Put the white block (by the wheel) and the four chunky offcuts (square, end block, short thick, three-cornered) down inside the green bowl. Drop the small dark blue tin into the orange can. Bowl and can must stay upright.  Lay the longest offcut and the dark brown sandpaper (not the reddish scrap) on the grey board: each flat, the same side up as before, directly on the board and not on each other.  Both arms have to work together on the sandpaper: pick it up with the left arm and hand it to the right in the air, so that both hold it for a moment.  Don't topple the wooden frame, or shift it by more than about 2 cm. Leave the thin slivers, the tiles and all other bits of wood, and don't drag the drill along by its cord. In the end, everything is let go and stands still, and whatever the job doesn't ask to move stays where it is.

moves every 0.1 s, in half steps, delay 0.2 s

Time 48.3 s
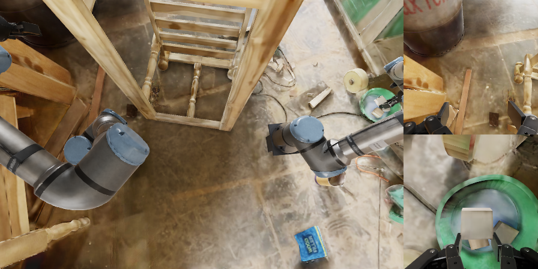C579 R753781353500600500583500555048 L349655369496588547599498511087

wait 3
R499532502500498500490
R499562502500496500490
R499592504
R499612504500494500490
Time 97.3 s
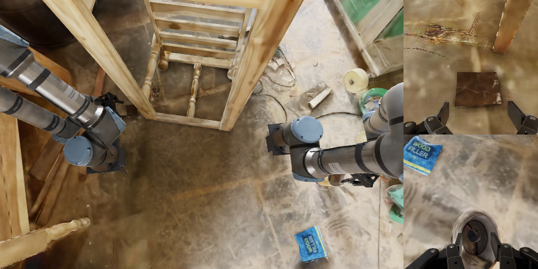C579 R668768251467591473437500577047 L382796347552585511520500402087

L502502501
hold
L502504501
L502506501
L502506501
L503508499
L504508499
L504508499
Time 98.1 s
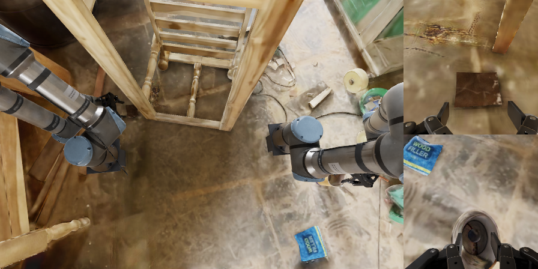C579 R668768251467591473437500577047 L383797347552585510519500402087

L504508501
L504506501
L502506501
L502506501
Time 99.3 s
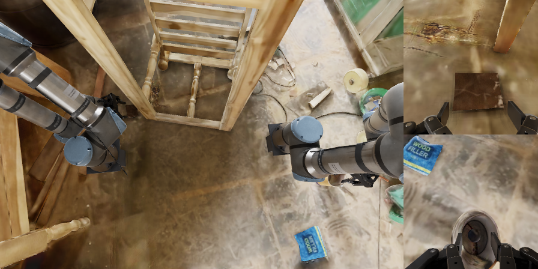C579 R668768251467591473437500577047 L384799348552585510519500402087

L502506501
L502506501
L504506501
L504506501
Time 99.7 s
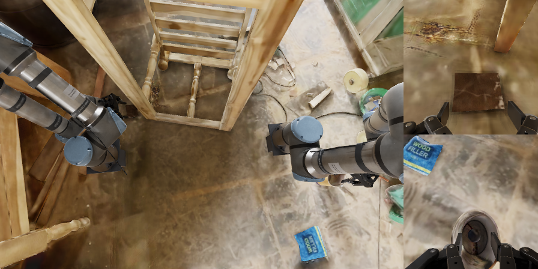C579 R668768251467591473437500577047 L384800348552585510519500402087

L504506501
L504506501
L504506501
L502504501
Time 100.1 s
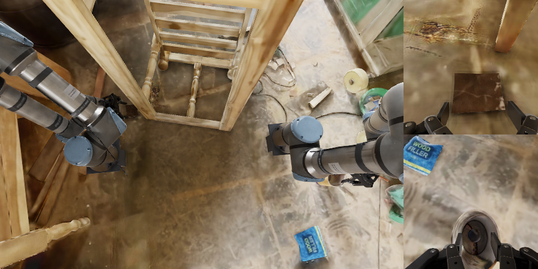C579 R668768251467591473437500577047 L385801348552585510519500402087

hold
hold
hold
hold
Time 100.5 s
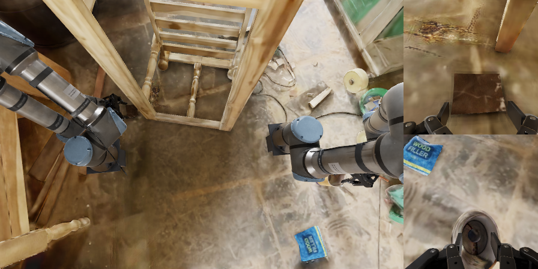C579 R668768251467591473437500577047 L385801348552585510519500402087

L504506501
L506512500
L510516501
L510518501
L508514501
L506510502
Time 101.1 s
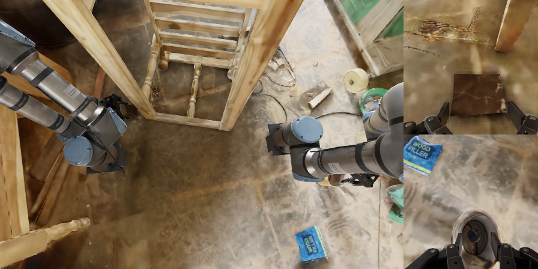C579 R668768251467591473437500577047 L386803348552585511519500402087

L504504501500500500460
L504502501500500500460
L502500501500500500460
hold
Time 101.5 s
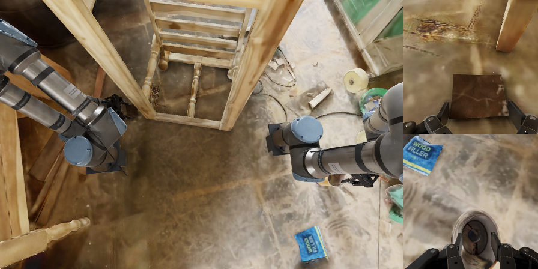C579 R668768251467591473437500577047 L387804348552585511519500402087

L500500500500500500460
L500500500500500500460
R500488500 L488468498500500500460
R500476500 L478438495
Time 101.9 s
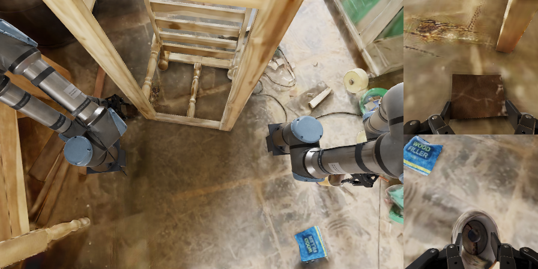C579 R668768251467591473437500577047 L387804348552585511519500402082

R500458500 L463394490499504502490
R502442501 L452360485499510504490
R500426500 L445326470500536515490
R498412499 L443300456500560525490
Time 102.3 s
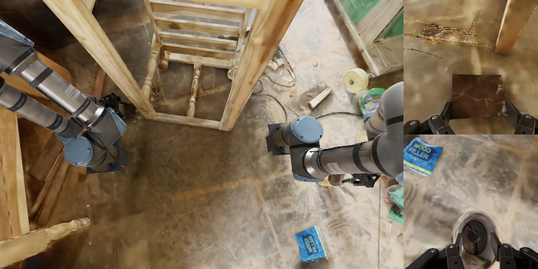C579 R668766251467590473437500577047 L385798348552585510519500402082

R483410486501508503519 L443280444502580534490
R467412471501512504519 L446266432502594540490
R448428454501520509537 L452256426501598542490
R433444441501526511537 L459252419501600542490
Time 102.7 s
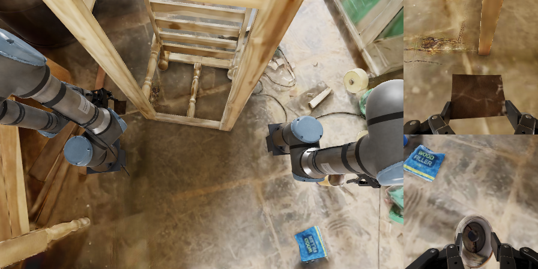C579 R668758251467590473437500578047 L378779345547588503504501400082

R421458432503530511526 L471250415503596543490
R416466429502532513522 L478248413504594541490
R410470427500532513507 L495250410505590542490
R408472426500532513500 L509252408507586542490
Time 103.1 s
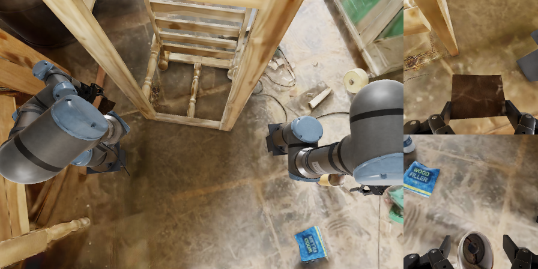C579 R662750245462589477444498583080 L372751337529595488464499407082

R408472428499532510500 L536260402509578543490
R408472428499532510500 L558266399512572542490
R407472430499532510500 L594290392514560534490
R405472429499532510500 L622310384517552526490
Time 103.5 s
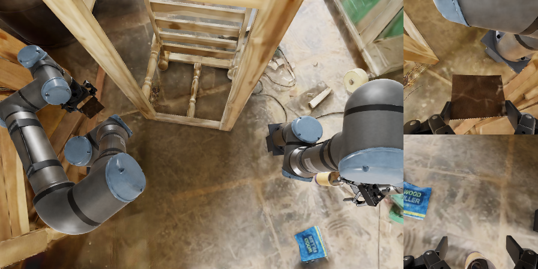C579 R650746236453587483457494590087 L372717326503599484430491429082

R404470431499532510500 L658354381512536508490
R403470431499532510500 L685390381508524496490
R402470433499532510500 L709436385497510482490
R401470435497530510500 L725470390489500475490
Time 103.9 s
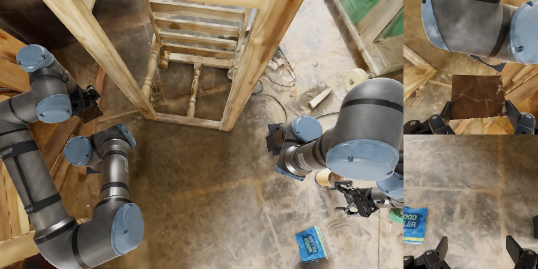C579 R638743227448585490470493595087 L386694313489599491418486445082

R401470435497530510500 L732500392479490472490
R401470436498530508500 L738518394473486474490
R401470436496530507500 L738532394471482478490
R400470438496530507500 L738540394470478482490
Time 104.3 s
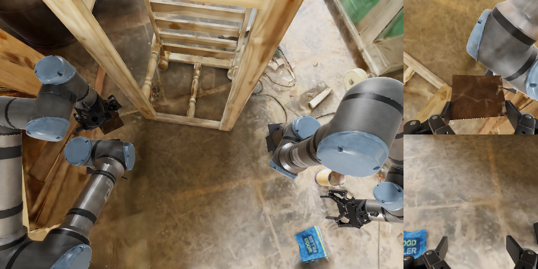C579 R628740220444583495481493598087 L409689303497599490415492447082

R399468440496530507500 L737548391473476485490
R399468440496528507500 L735554389475476488490
R399468442496528507500 L733558384478476491490
R399468442494528506500 L730562381479474493490
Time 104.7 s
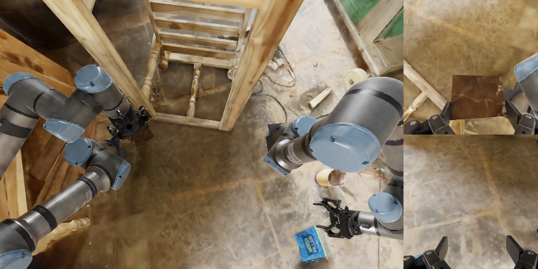C579 R615736212441581502496495600087 L441693290509597478420493441082

R404470446494526504500 L725566375483474494490
R407472449494524504500 L722568372487472496490
R418474455495522503500 L719570369489472494490
R426478462495520503500 L718572366491470495490
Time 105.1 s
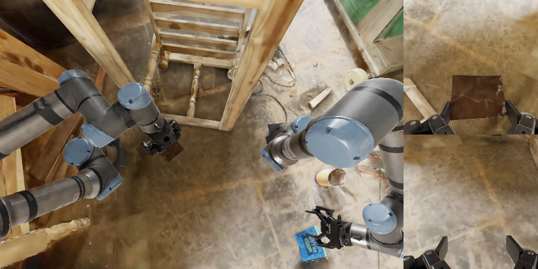C579 R603732205440580507507497600087 L469700277515594471426491433082

R439480468497516503500 L712574363494470494490
R450484473497514503500 L711578360496468492490
R464488482497508501500 L708580357497468491490
R476492488 L704584356497466489490
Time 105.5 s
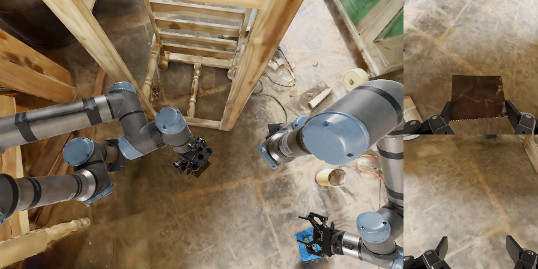C579 R594729200440579510516499599087 L495709262520593469435490425082

R487496494 L701588353499466485490
R495498496 L697590351499464483490
R497498497 L694594348500462481490
L692596348500462479490
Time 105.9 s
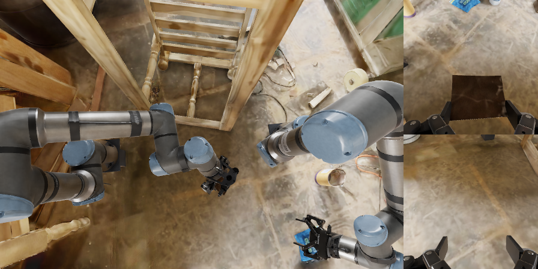C579 R591729199440579511519500598087 L520718245528592472445492417082

L688598346499460477490
L686600346498460472490
L680600346497460470490
L673600348498460468490
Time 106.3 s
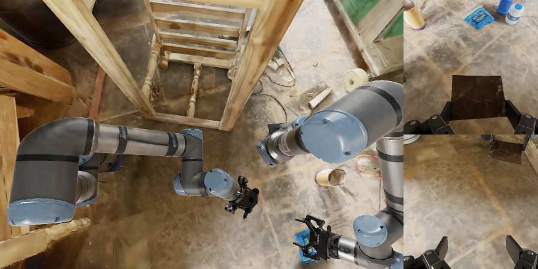C579 R590728198440579511519500598087 L543730227540589478459496409082

L648588367497464470490
L623576386496468473490
L584552422498478480490
L551534451498486487490
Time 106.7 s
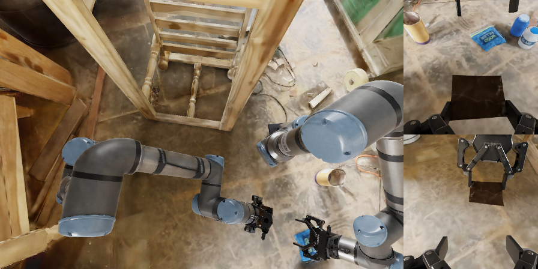C579 R590728198440579511519500598087 L564741209554583485474499404082

L527518475500492494490
L514508490
L506504496
hold
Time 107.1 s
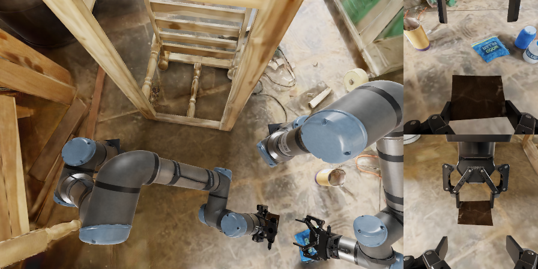C579 R591728198440579511518500598087 L572746202560579488481500402082

hold
hold
hold
hold
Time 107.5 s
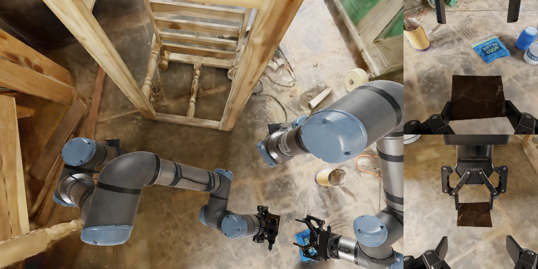C579 R591728198440579511518500598087 L572747201560579489481500402082

R489516503502500501500
R476532503
R463548505504500499500
R452562506507500498500
R449564507507498498500
R449562507507498498500
R463548505
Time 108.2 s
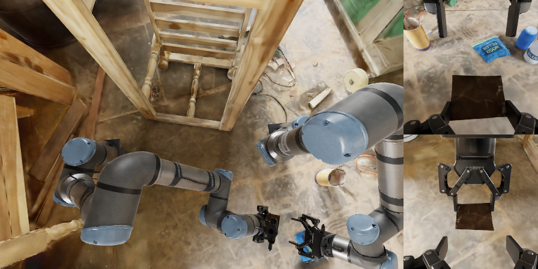C579 R587733199440579512519499598087 L572747201560579489481500402082

R474532502
R485518501
R491510501
R496506501
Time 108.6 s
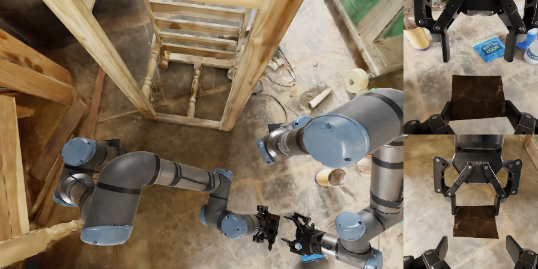C579 R582739199441579514518496598087 L572747201560579489481500402082

R498504499
hold
hold
hold
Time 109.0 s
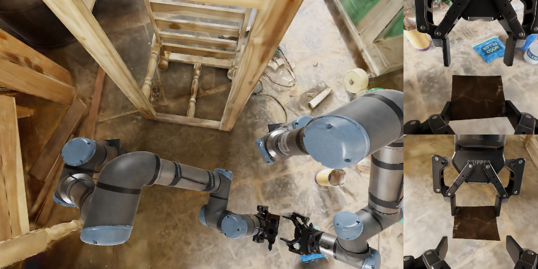C579 R582740199441579514518496598087 L572747201560579489481500402082

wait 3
R489512503503502499500
R479526506505502497500
R475532507505502497500
R474534508
R477530507
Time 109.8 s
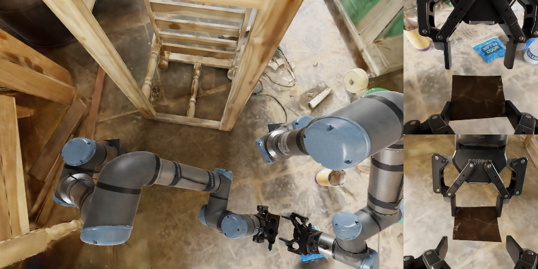C579 R581741199441579515518495598087 L572747201560579489481500402082

R479526506
R486520504
R491512503
R495508503500500500460
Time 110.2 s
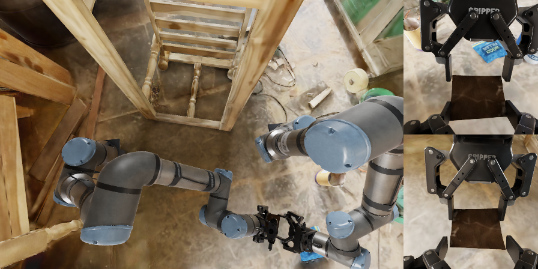C579 R578745200441579516519494598087 L572747201560579489481500402082

R495504503500500500460
R497502501500500500460
hold
R497500501500500500460
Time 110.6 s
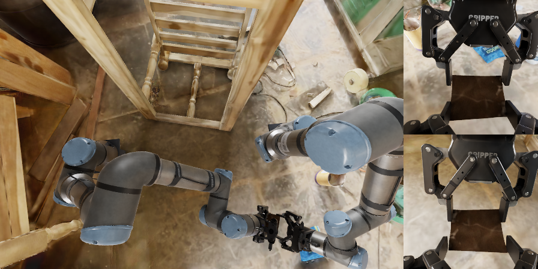C579 R577746201442580516519494598084 L572747201560579489481500402082

R497500501500500500460
R497500501500500500460
hold
hold
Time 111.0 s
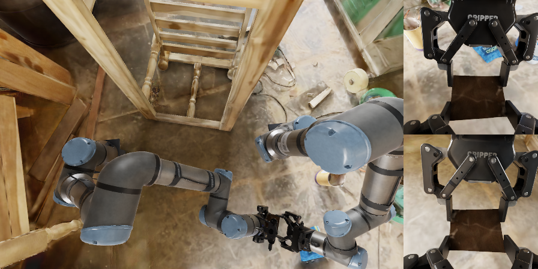C579 R577746201442580516519494598081 L572747201560579489481500402082

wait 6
L502498501500500500514
L502498501500500500506
L491486503500500500506
L482472505500500500506
L461446511500500500506
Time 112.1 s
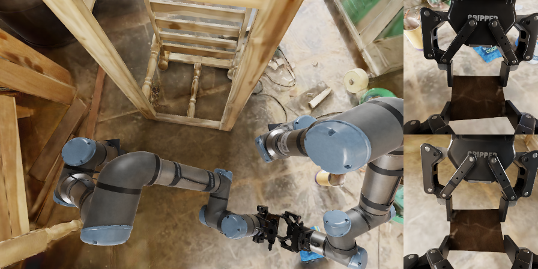C579 R577746201442580516518494598081 L572747201560579489481500402082

L441422513
R527502515501494503490 L426406516
R552504529503488503490 L417394517
R595508556503478505490 L421398517
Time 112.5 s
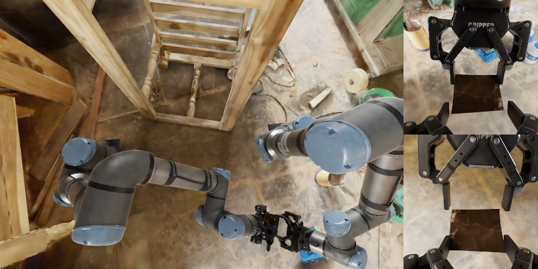C579 R577746201442580516519494598081 L570743202560579489481500402087

R630510578502468507490 L426406516
R658514602502460507490 L446432512
R675516615501454509490 L464456507
R680516627502450507490 L480476504
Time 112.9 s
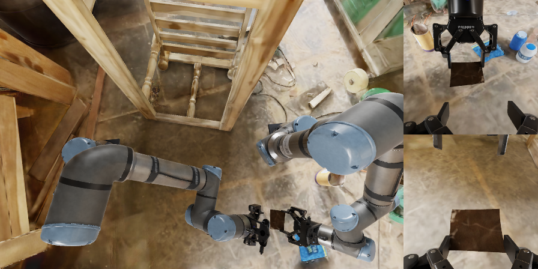C579 R586747206439578512511493599081 L559729204560579489481500402087

R681516636502446507490 L489488503
R679516644500444506490 L493494502
R677514649500440506490 L496498501
R670514658499438504490
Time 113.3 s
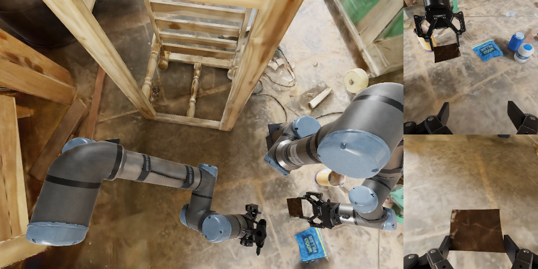C579 R608749220435576500491492599081 L556725204560579489481500402087

R666512663497434503490
R657512670497430503490
R651510677497428501490
R642512685496424501490
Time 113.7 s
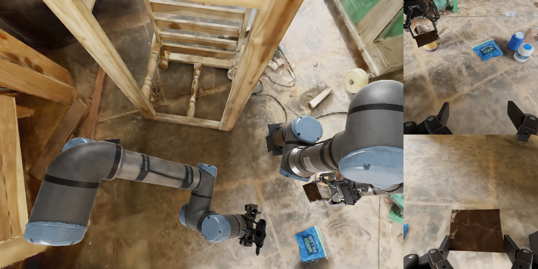C579 R629751238436575483466492594081 L556725205560579489481500402087

R633512692496422501490
R620518701494418500490
R608524707494414500490
R591534714494412498490
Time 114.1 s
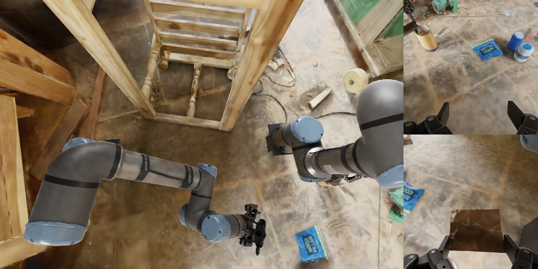C579 R647752260444574463439493579081 L556725205560579489481500402087

R579542719495408496490
R554554723497408497490
R533562725497408497490
R505570724496408499490
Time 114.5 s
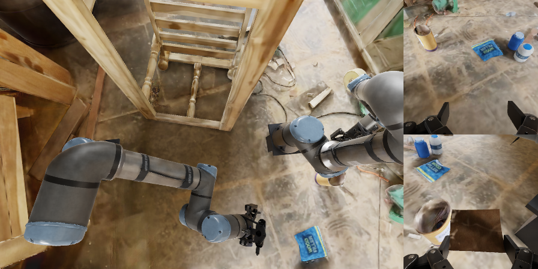C579 R660755284462573443414495551081 L556725205560579489481500402087

R485576722498408499490
R461580719498410499490
R446584714499410497490
R428586710501410498490
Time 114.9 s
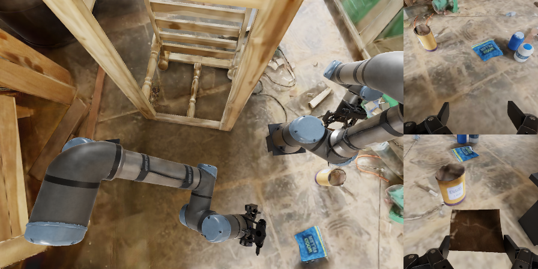C579 R663762307483572433402496520081 L556725205560579489481500402087

R417588706501410496490
R410586696501412496490
R404584686502414494490
R412572656504426495490
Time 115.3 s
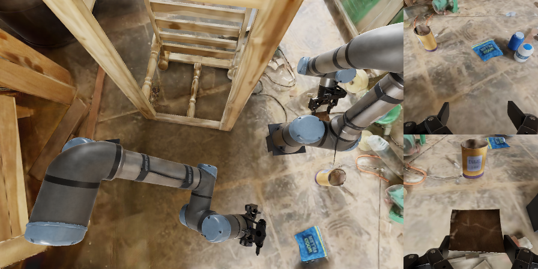C579 R655773336513572432402497478081 L556725205560579489481500402087

R422562630504436495490
R444542589503456497490
R465528556503472499490
R479516531500484500490
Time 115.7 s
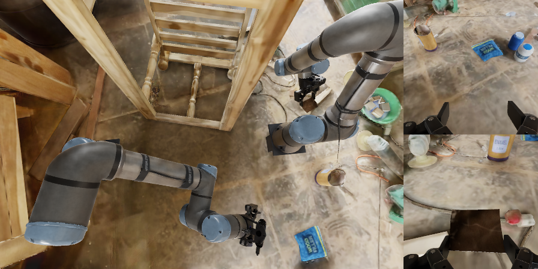C579 R645782355535572440414499449081 L556725205560579489481500402087

R490508518500492500490
R495504509
R496502505
R499502504
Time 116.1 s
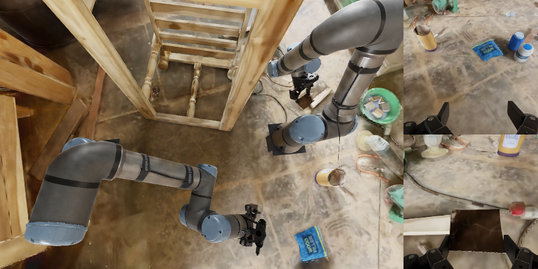C579 R642785360541572444419500441081 L556725205560579489481500402087

hold
hold
hold
hold
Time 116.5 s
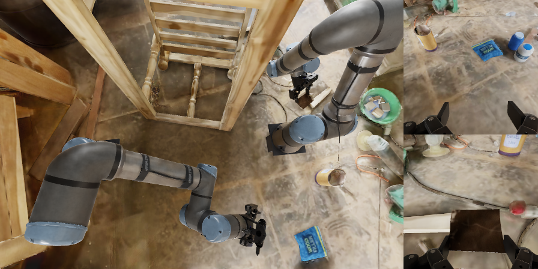C579 R642785361541572444420500440081 L556725205560579489481500402087

R501526498
R501552498
R501576498
R501592498
R501586498
R501576498
R501560498
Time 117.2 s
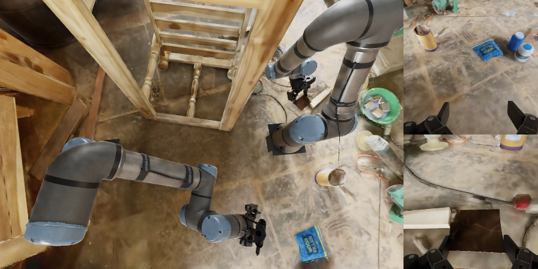C579 R642793361541572444420500440081 L556725205560579489481500402087

R500546500
R500530500
R500518500
R501508498500500500514
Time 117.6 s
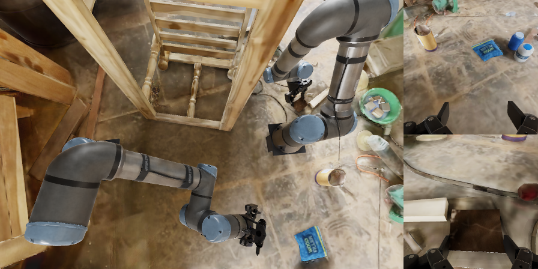C579 R642801361541572444420500440081 L556725205560579489481500402087

R501504498500500500507
R501500498500500500507
R501500498500500500507
R501498498500500500505
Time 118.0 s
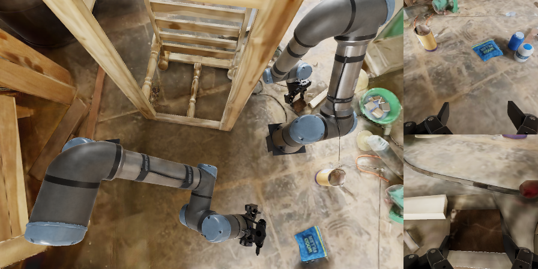C579 R642802361541572444420500440081 L556725205560579489481500402087

hold
hold
hold
R499470502
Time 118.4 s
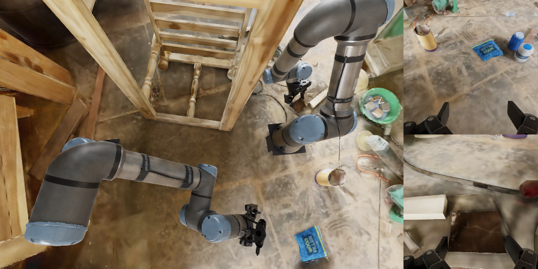C579 R642802361541572444420500440087 L556725205560579489481500402087

R497440503
R488396519
R478362531
R460344552
